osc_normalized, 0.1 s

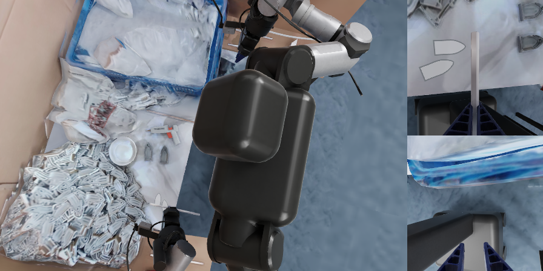R 88 -388 182, 31 36 -88, 0 -92 -38, 21. L 217 220 114, 32 -43 -84, 4 -88 47, 6. Camera 108 105 1252, 4 -16 -99, -98 -22 0

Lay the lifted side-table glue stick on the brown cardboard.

[-0.074, -0.143, -0.080, -0.135, 0.000, 0.001, 0.59, -0.054, 0.130, -0.067, 0.119, 0.006, 0.005, 1.00]
